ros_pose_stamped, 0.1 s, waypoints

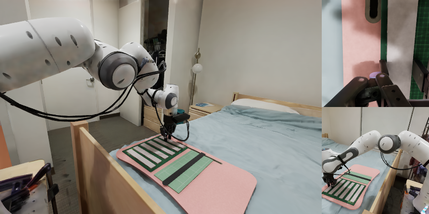R 746 159 34, 0 0 -100, -99 -13 0, 36. Camera 156 -421 458, 64 72 -26, 76 -65 7
pose: {position: {x: 0.7461, y: 0.1593, z: 0.0338}, orientation: {x: -0.752, y: 0.659, z: -0.002, w: 0.001}}
gripper: {position: 0.0356}

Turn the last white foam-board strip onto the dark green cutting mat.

pose: {position: {x: 0.7442, y: 0.1588, z: 0.0466}, orientation: {x: -0.747, y: 0.664, z: 0.000, w: 0.000}}
gripper: {position: 0.0440}
